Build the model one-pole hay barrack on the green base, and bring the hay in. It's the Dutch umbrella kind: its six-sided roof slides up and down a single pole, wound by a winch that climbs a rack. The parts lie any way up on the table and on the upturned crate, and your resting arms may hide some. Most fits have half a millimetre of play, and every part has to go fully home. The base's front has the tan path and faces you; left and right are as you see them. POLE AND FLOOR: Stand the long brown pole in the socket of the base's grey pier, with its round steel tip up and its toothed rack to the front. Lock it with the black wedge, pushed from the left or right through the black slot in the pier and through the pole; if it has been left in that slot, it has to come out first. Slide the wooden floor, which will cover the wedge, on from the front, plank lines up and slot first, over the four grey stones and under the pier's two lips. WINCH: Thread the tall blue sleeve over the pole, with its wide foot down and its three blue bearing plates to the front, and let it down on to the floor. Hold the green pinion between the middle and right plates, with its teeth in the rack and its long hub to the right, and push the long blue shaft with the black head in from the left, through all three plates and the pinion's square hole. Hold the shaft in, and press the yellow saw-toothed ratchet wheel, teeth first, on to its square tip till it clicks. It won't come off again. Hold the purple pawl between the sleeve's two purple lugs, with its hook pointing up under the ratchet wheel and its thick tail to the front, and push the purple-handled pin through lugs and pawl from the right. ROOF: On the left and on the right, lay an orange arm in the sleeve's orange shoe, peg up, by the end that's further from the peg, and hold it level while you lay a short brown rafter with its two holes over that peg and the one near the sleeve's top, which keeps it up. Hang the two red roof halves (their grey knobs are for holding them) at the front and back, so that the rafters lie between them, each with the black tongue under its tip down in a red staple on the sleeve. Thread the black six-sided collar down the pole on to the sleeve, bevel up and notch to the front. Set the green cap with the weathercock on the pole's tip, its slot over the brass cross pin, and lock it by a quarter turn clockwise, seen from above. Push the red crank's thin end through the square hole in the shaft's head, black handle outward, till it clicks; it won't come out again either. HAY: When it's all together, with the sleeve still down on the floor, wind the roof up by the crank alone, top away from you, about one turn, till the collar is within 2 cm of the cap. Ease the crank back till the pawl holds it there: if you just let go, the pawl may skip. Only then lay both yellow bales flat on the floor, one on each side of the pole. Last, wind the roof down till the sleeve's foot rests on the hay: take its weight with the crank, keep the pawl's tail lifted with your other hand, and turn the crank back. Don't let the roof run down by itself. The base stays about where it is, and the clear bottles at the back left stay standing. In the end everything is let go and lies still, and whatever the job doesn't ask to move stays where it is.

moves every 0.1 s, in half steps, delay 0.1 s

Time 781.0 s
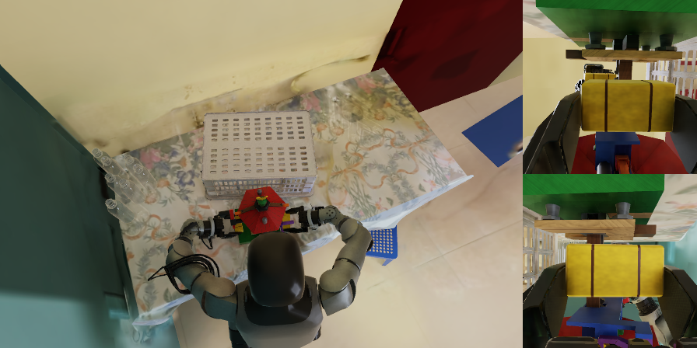C564 R519770331412548500500500400056e566715304 L481771329590539520478500598056e443722290

R499512496501496496490 L505510489499506502490
R500514494 L507512490499506502490
R498514493501496496490 L507512490499506502490
R502512492 L502510492
R506512495 L500508494
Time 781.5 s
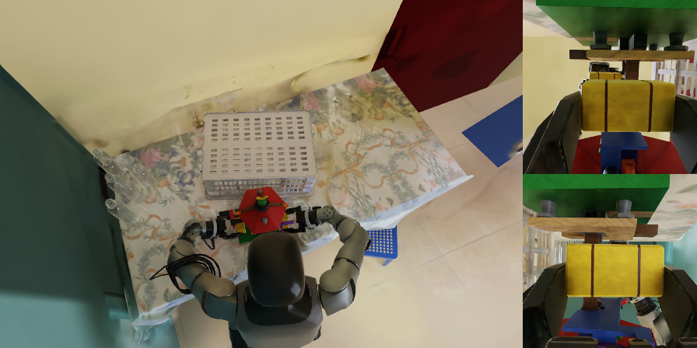C564 R516770331412547499502501400056e565716305 L483772329590538518480500598056e444723290

R510512495 L498508493
R510512495 L498508493
R510512495 L498508493
R510512495 L498508493
R510512495 L498508493
R510512495 L497508495
R510512495 L497506495
R510512495 L497506495
